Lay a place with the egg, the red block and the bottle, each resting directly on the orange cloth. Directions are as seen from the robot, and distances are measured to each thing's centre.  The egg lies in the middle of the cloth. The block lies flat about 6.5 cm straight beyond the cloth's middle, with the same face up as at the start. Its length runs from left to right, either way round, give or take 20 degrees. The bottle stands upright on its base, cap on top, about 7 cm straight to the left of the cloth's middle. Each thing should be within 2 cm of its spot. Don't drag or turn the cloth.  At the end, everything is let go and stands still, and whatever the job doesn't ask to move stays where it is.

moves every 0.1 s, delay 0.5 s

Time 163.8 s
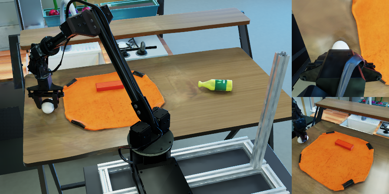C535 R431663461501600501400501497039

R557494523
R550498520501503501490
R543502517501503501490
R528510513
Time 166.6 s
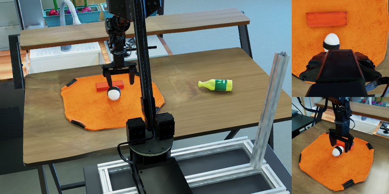C535 R485652478503600496403502477056

R562498508493473493500
R563498507493473493500
R564498508494474494500
R566499508494475494500
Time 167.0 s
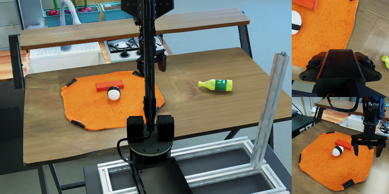C535 R510648484513599493422506437056

R557503506495482495500
R548506505497487496500
R531511502498493497500
R517514500499497498500
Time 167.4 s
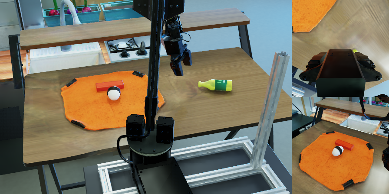C535 R533647488525597493458504410056

R507509500
R503503500
R503499500
R503499500
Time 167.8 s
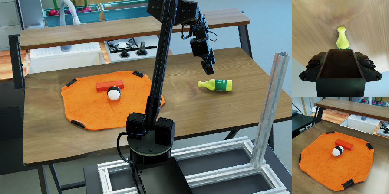C535 R552649492531595494483500402056

R503499500
R502499500
R502499500
hold
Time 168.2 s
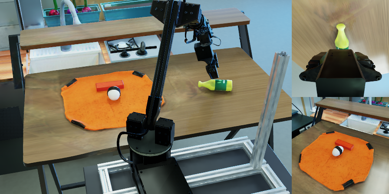C535 R554652492532595494484499401056

hold
hold
hold
R503510501
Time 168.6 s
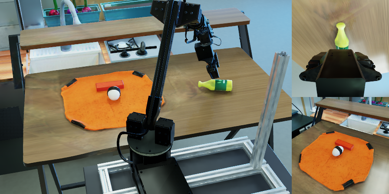C535 R555652492533594494485499401056

R505520500
R505526499
R505526498
R503521498
R501515498
R501507499500501500464
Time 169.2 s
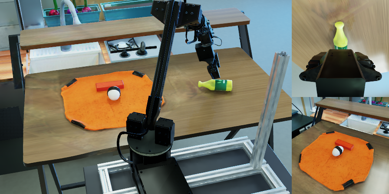C535 R556653492533594495486500401056

R500503499500501500464
R500501499500501500477
R500501499500501500489
R500500500500501500490
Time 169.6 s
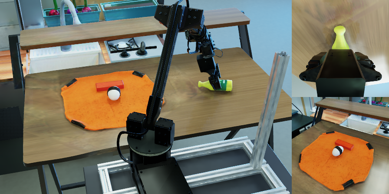C535 R557662492533594494487499401056

R500500500500501500490
hold
hold
hold
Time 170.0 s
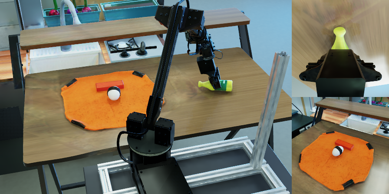C535 R557663492533594494487499401030

hold
R500489500
R500477500
R488461498500499507490
R477446498501497514490
R458454497502497520490
R444469494503496523490
R436484490501494526490
